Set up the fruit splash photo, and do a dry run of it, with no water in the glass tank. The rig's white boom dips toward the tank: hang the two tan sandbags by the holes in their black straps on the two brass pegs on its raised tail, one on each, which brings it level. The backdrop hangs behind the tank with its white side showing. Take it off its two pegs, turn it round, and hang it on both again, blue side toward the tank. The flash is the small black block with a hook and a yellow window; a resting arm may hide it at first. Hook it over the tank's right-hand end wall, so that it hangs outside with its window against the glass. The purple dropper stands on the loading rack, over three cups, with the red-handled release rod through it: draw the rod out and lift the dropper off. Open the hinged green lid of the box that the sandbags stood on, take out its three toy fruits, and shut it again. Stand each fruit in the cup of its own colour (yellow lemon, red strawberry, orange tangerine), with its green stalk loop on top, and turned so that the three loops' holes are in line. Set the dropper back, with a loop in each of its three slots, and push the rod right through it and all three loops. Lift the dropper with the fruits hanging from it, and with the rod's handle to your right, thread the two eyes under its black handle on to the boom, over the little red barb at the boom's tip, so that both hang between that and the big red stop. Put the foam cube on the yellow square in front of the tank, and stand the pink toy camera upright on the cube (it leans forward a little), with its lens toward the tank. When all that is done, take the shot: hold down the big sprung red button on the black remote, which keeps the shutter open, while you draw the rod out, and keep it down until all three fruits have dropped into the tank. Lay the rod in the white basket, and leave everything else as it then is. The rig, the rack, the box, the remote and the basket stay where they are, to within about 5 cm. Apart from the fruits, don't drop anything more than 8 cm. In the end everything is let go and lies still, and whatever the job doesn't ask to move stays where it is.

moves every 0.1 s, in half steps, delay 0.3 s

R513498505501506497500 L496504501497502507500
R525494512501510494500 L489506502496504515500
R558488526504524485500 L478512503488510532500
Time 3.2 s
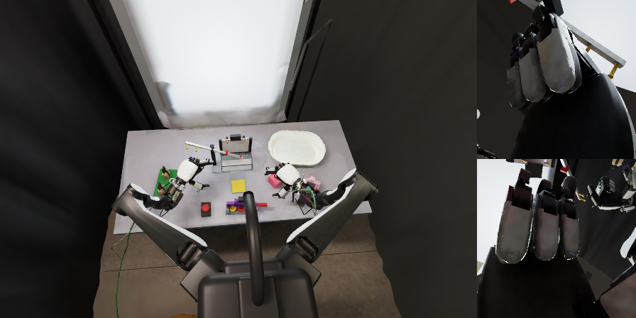C560 R539775373418556491531530410094 L463770382595530505514444582095

R587484535507534478500 L466516504484516547500
R612478544508544473500 L453518505481518564500
R627474549509548470500 L444520507482518573500
R630472549509550470500 L438516508484512576492
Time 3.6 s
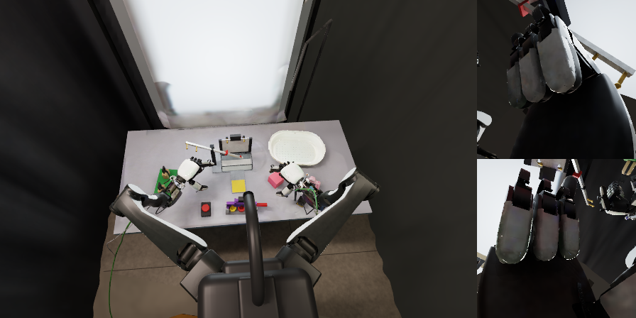C560 R547774377421561501522530407094 L462773381590544496527453584095

R630474549511548470500 L437514507488506578492
R629474548513548472500 L436510509496500580489
R632476548511548470500 L436504512506496580491
R617478544510544476500 L441498513514492578489
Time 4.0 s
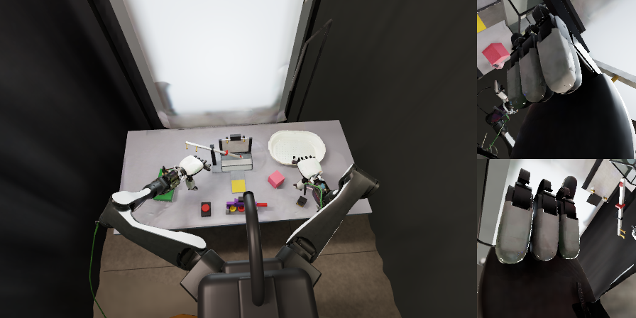C560 R572770386441575529497534406094 L452780381557579477553486584093

R605480540509540482500 L447498512517488575492
R571488529507526488500 L452494518525488575490
R545494520505516494500 L456494520528492577493
R517502510502506499500 L464496518528488573495
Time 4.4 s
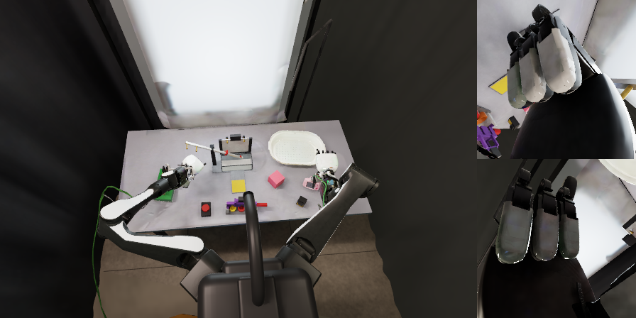C560 R597766394470582549476543413094 L438781382509598480548513587080

R503504505 L465500516528486570500
R497502502 L468504517530486569500
L465510519530486569500
L465518516527484561500
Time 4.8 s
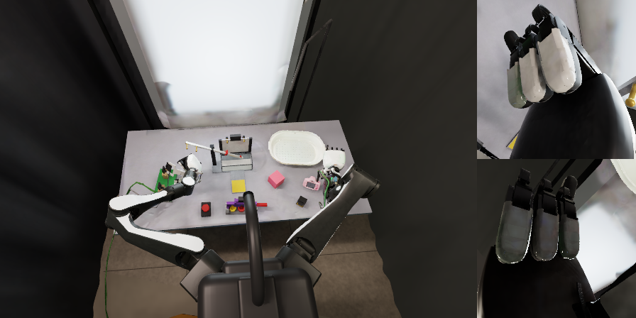C560 R606764397480582554470547417094 L427778387459591498530515594072

L467524513524486554500
L478524507518490536500
L486522505510494525500
L496514501503498512500
